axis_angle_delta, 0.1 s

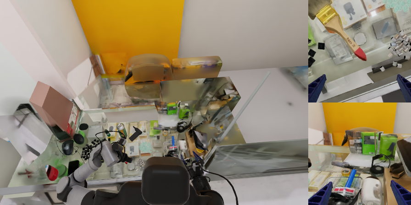R 312 -197 180, 96 28 -6, 28 -96 0, 83. L 301 239 135, 28 -8 -96, -29 -96 -1, 103. Camera -42 -3 1177, 62 3 -78, 2 -100 -2

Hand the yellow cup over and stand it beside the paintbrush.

right position: -2.6 -3.9 -4.0; rotation: -0.14 0.67 -0.73 4.8; gripper: 8.2
left position: -0.3 -1.6 0.1; rotation: 0.24 0.97 -0.11 5.2
